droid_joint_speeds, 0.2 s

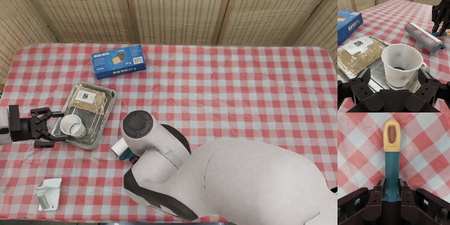R joints 2 24 33 -134 -26 152 140, 405 63 43, 0 1 -100, -78 62 1, 22. L joints 35 30 2 -126 -65 109 104, 471 368 67, 32 -82 -48, -90 -42 10, 85. Camera 253 -19 860, 35 2 -94, 8 -100 1

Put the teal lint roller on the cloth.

[-0.27, -0.10, 0.01, -0.03, 0.09, -0.05, -0.43, 1.00, 0.06, -0.22, 0.08, -0.02, 0.15, -0.16, -0.14, 0.00]
